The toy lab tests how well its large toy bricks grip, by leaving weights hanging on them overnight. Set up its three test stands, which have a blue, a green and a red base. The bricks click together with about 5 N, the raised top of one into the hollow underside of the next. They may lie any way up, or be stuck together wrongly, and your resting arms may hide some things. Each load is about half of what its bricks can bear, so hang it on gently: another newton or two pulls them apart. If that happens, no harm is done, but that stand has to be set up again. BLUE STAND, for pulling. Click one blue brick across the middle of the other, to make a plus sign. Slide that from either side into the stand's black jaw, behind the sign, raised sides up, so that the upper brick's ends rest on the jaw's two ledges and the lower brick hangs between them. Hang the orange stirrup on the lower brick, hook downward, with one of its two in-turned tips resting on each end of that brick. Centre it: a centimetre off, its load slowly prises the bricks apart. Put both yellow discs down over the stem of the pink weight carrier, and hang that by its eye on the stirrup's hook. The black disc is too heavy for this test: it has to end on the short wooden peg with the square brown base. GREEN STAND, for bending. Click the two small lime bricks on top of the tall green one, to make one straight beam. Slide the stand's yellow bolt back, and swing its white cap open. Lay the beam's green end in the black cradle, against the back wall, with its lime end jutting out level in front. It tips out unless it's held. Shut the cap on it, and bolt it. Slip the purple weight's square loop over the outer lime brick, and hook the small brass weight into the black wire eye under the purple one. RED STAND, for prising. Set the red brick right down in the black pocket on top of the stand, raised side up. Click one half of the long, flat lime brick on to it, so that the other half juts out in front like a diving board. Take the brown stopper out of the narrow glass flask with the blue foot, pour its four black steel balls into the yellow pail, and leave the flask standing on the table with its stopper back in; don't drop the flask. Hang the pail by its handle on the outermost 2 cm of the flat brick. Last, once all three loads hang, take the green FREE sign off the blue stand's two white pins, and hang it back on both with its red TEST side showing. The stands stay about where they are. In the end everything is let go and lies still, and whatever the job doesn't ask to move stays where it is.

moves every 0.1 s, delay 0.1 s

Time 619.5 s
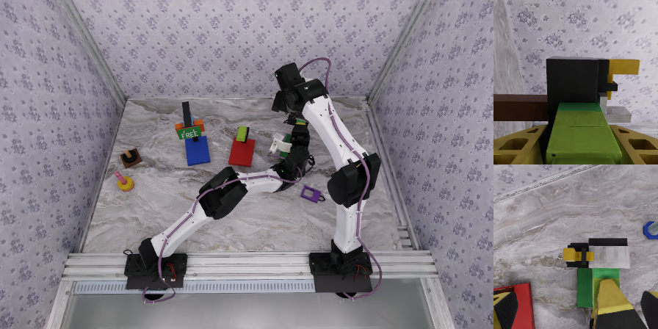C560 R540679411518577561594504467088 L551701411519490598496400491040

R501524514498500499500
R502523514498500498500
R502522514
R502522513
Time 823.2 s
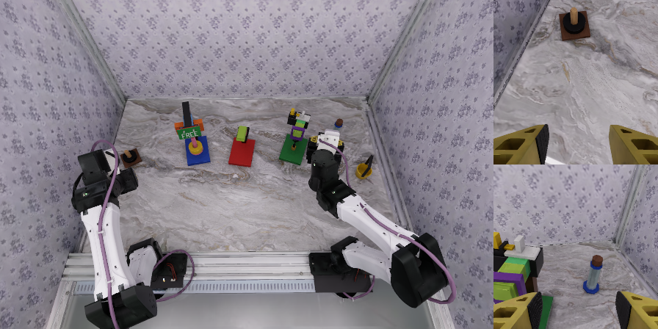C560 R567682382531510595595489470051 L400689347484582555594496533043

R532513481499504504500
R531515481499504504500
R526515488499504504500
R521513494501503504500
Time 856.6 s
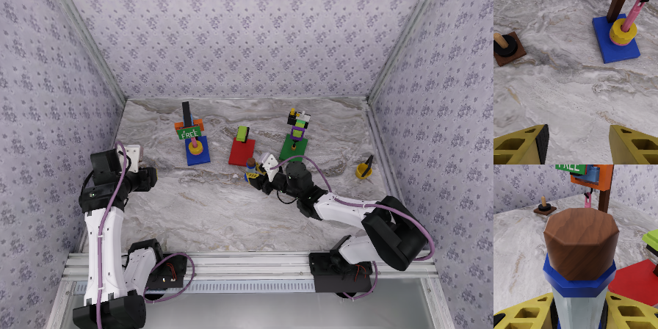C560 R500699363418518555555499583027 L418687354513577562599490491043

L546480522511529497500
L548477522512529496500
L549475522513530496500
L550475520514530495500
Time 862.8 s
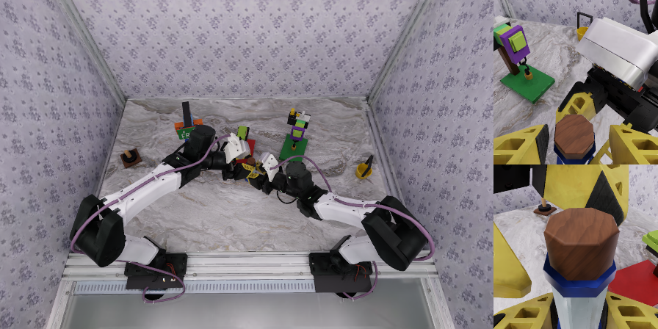C560 R500698363418518555555499583027 L503686364587548513517498401043

L501498503
L501498503
L501498503
L501498502
L501497502
L501497502
L501497501
L501497501
L501497501
L501497501
L501497501
L501497501
L501497501
L501497501
L501497501
L501497501
L501497501
L500497501
L500497501
L500497501
L500496501
L500497500
L500497501
L500497501
L500497500
L500497500
L500497501
L500497500
L500497500
L500497501
L500497501
L500497500
L500497500
L500497501
L500497500
L500497500
L500497500
L500497500
L500497501
L500497501
L500497500
L500497500
L500497500
L500497501
L500497500
L500497500
L500497500
L500497500
L500497500
L500497500
L500497500
L500497500501500500470
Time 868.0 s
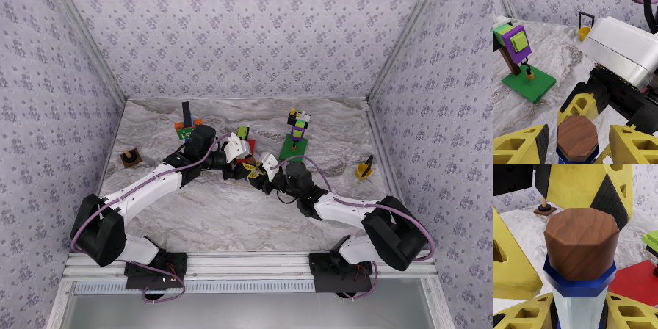C560 R500698363418518555555499583027 L503686364587548514517498401043

L500497500501500500470
L500498500501500500485
L500498500501500500485
L500498500501500500485
L500498500
L500498500
L500498500
L500498500
L500498500
L500498500
L500498500
L500498500
L500498500
L500498500
L499490499501500499490
L498482497502500498490
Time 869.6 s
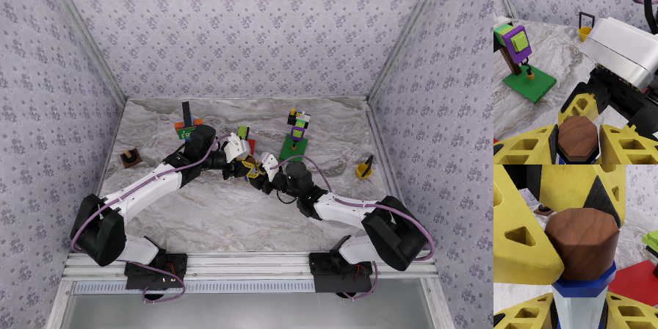C560 R500698363418517555555499583027 L503686365587548514517498402029

L498477497
R500503500 L498474497502500498490
R501505499 L498471497501500497490
R501509499 L498469496501500496490
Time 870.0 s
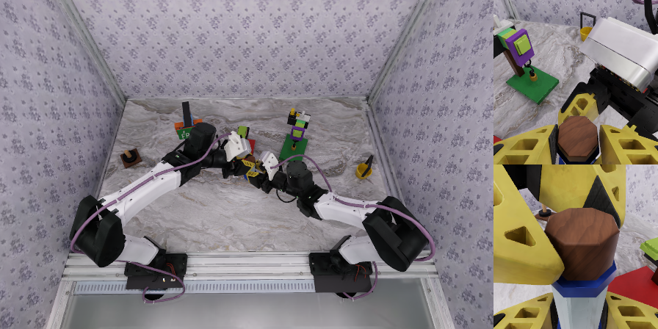C560 R500696364418514555555499583027 L503683365586549515517501402029

R502512498497500497490 L493463499500499495490
R502515498497500497490 L488457502500498495490
R503518497496500496490 L480452494500501493490
R504523497495500494490 L473449485500504491490
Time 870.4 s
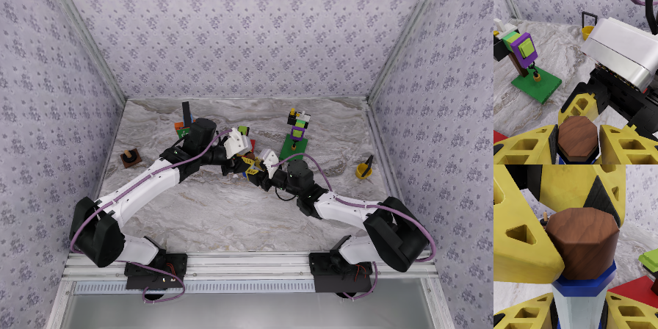C560 R499692364417509555555499583027 L503679365584552516518503402029

R505530496494500492490 L471457485499504491490
R509538497492501490490 L473465487499503493490
R511539500490504491490 L477482491499502497490
R509534500492503492490 L485504489494503501490
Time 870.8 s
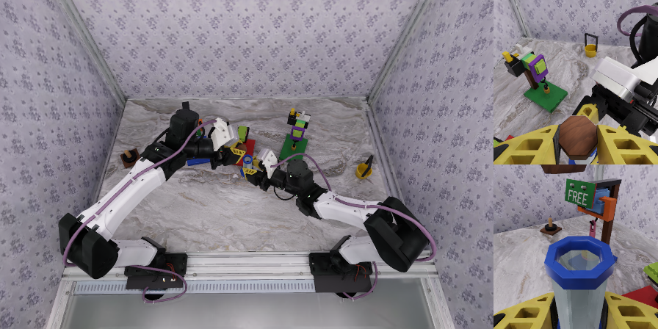C560 R497690363415508553553497585027 L496665364588544519519506402024

R508530499493503493490 L487516491491503503490
R508529499493502493490 L500500500500500500490
R508529499493502493490 L500500500500500500490
R507528498493502494490
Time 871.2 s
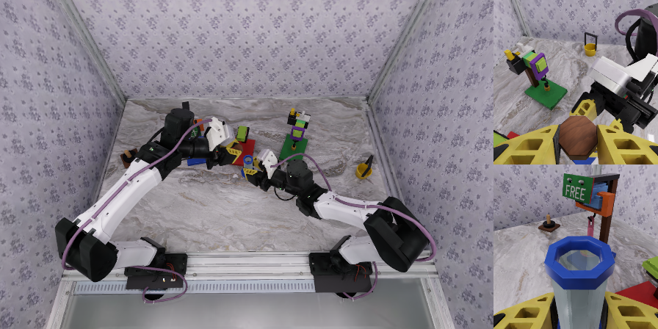C560 R498691364416510554554498584027 L494664364587545519519505402024

R507528498493502494490
R507527498494502494490
R507527499494502494490 L500501500
R507527498494502494490 L500500500
R507527498494502494490
R507527498494502494490
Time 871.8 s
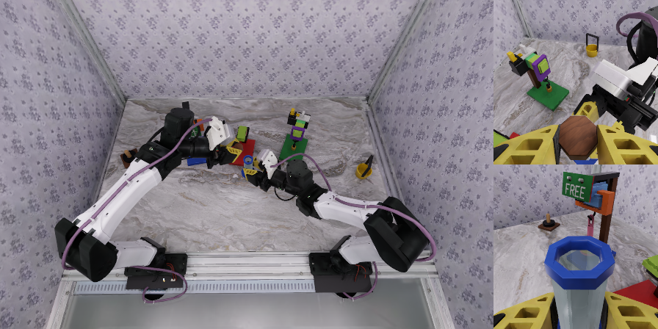C560 R498692364416510554554498584027 L494664364587545520519506402024

R507527498494501494490
R507527498494501494490
R506523499494501495490
R505519500495501495490
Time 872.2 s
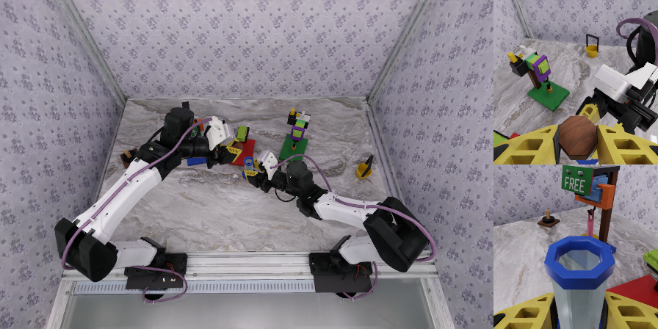C560 R498693363417512554554498584027 L494664364587545520519506402024

R504519499495501496490
R504518499496501496490
R504517500496501496490 L501501499
R504517500496501496490 L501501499
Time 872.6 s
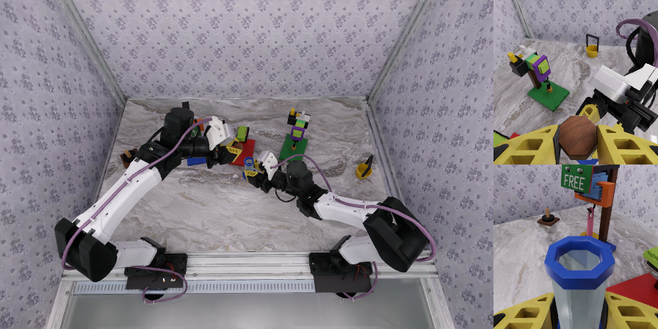C560 R499694363417512554554499584027 L494664364587545520519506402024

R504517500496501496490 L501501499
R504517500496501496490
R504517499496501496490
R504516499496501496490
R503514500497501497490
R502510500498501498490
R502509501
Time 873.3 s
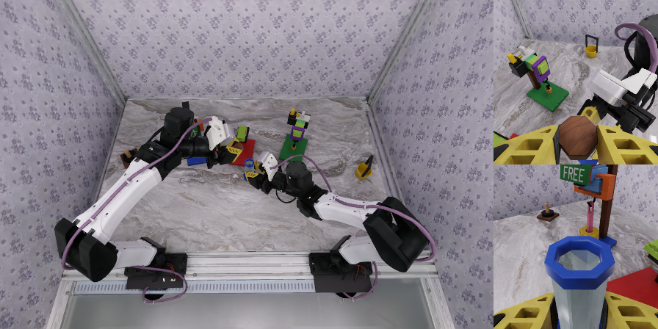C560 R499696363417515554554499584027 L494663364588544519519506402024

R502508500 L500502500
R502507500 L500502500
R502507500 L500502500
R501506500 L500502500
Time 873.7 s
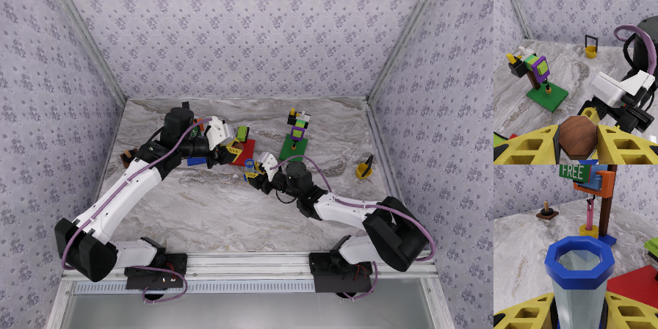C560 R499697363417516554555499584027 L494663364588544519519505402024

R501506500 L500502500
R501506500 L500502500
R501506500 L500502500
R501506500 L500502500
R501505500 L500502500
R501503500 L500502500
L499502500
hold
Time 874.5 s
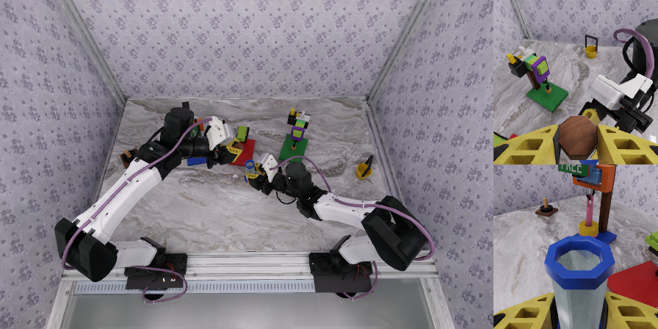C560 R500698363418517554555500584027 L494663364588544519519505402024

L499502500
hold
L495499499500499501490
L490497498499498500490
L476500499497491503490
L462503501495485505490
L464502500496485504490
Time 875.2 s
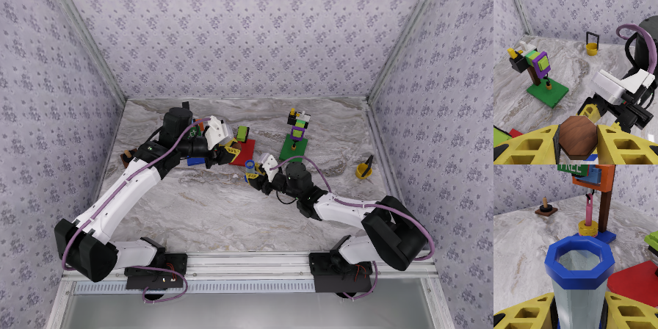C560 R500698363418517554555500583027 L490664364586547522523502403024

L459504498495482505490
L456511497492480506490
L463515498492483506490
L460517496491482506490
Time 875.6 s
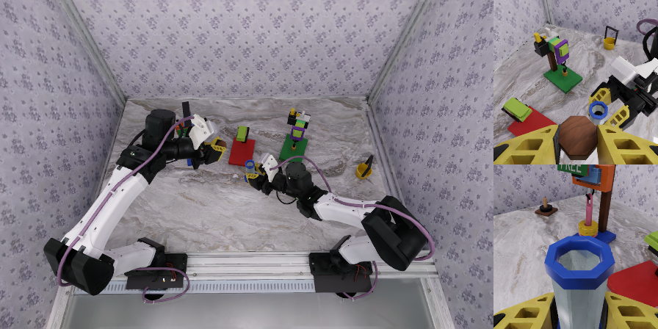C560 R500698363418517554555500583027 L478662364580549534539500408024

L457519494491480507490
L462518494492483506490
L460518491492481506490
L457520490491480506490
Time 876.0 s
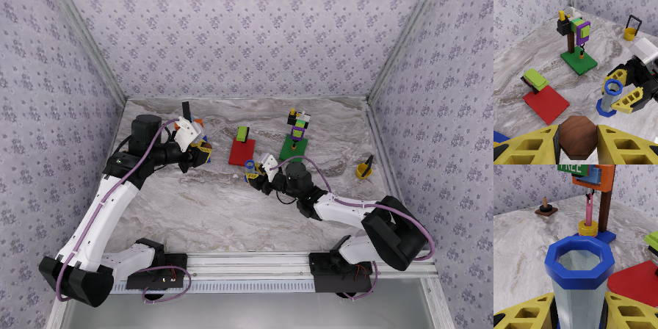C560 R500698363418517554555500583027 L468664363573554542552496415024

L465520492492483506490
R499500498498500500490 L463521492492481506490
R498501496497501500490 L462523491491480506490
R503505493491506499490 L454528492489476507490
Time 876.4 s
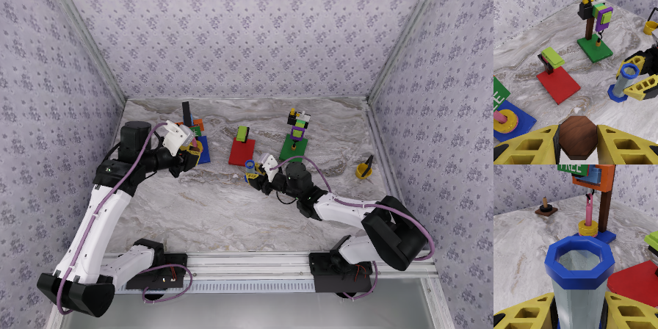C560 R500698363418517554555500583027 L460667361565559549564493423024

R509508491485511498490 L452528491489474507490
R515511488481515498490 L454531492489474507490
R520512487479518498490 L454533492489474507490
R525516487478521497490 L455534494489473507490
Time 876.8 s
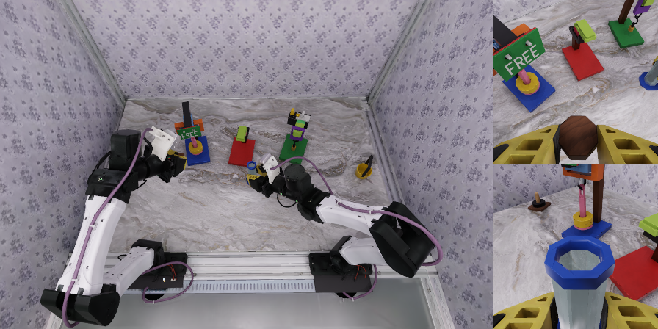C560 R502699361423523560563506578027 L447672359550566556580490440024

R530521486478522495490 L455534496490473507490
R535522485479524495490 L455530501492473506490
R539522484480525494490 L454526505495472506490
R541522483482525494490 L454526503496472507490
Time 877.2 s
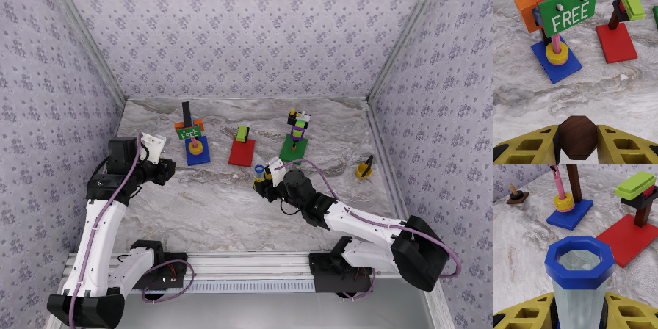C560 R510702356438537569578518560027 L434681358531574560593489465024

R543521483483524494490 L455527501496473507490
R543519485486523494490 L457525499496474507490
R543518485488522493490 L460521498497475508490
R542516485490521493490 L471513499500482507490
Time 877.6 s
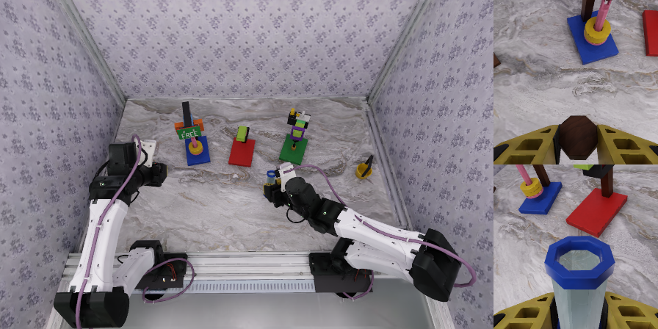C560 R518704353452546575588521543027 L425689357516580558598491485024

R542514485492520493490 L479507500501488505490
R544511486494520493490 L485502501503492504490
R545510486495520493490 L488500501503494504490
R549509486497521493490 L490500501503495504490
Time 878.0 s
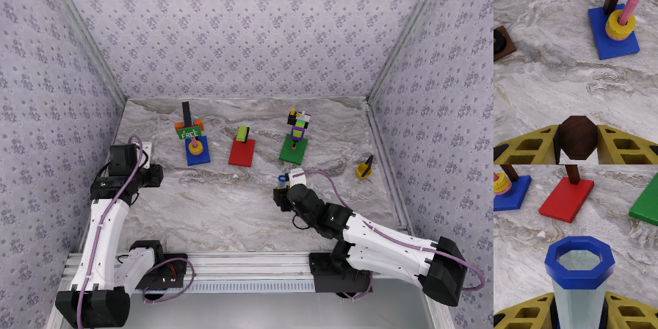C560 R528706349466551579594520528027 L422691357509582557600493495024

R552508487498522492490 L490500501503496504490
R557505490500525491490 L491500501503496504490
R561503493502527490490 L491500501503497504490
R555502497503525489490 L491500501503497504490
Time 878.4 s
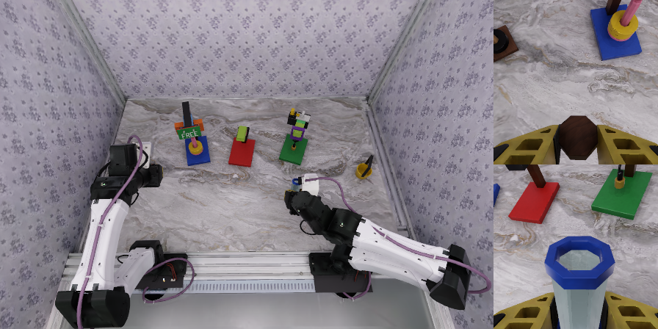C560 R539706347482552583598518510027 L421691357508582557600493496024

R548499500503523490490 L492500501503497504490
R542498502503521490490 L492500501503497504490
R539495503504520491490 L492500501503497504490
R537487509508522493490 L492500501503497503490
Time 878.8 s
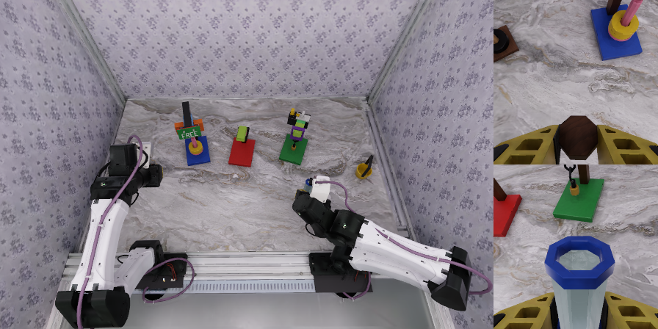C560 R550706347502550586599513490027 L421691357508582557600493496024

R535480515511525494490 L492500501503497503490
R534478520512527492490 L493500500503497503490
R531475525513527492490 L493500500502498503490
R527477531513527492490 L493500500502498503490
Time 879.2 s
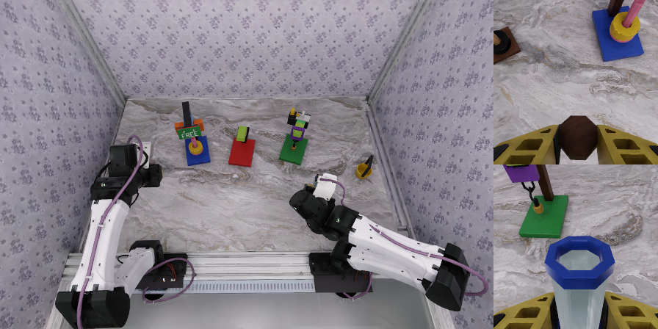C560 R557706352522546586596507472027 L421691357507581558600494496024

R525478535514527492490 L494500500502498503490
R524483538514527492490 L494500500502498503490
R525486539514527493490 L494500500502498502490
R527489537514526493490 L494500500502498502490
